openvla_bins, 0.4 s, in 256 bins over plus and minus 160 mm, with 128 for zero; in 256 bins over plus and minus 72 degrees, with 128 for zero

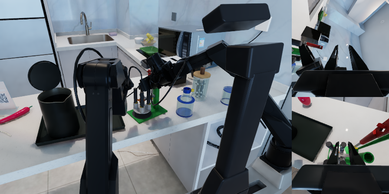R -16 -47 892, -54 18 82, 75 -33 57, 26. L -96 -122 789, -2 -62 79, -47 -69 -55, 32. Camera 533, 0 -87 -49

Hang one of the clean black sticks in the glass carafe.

137 112 110 134 125 133 65 128 128 128 128 128 128 82
